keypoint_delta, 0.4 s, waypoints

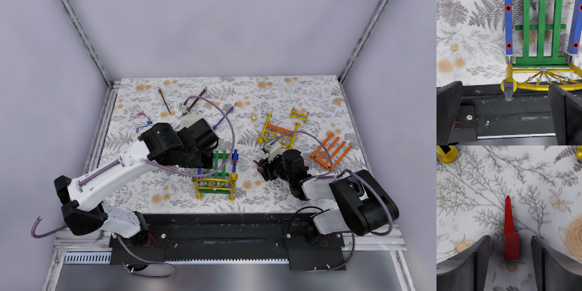R 164 930 451, -54 52 66, 78 0 63, 40. L -93 699 362, 5 84 55, 100 0 -8, 84. Camera 949, -2 86 51, 100 2 0

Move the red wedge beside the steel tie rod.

R500499501531499526469499476 L500500500504500500496500500
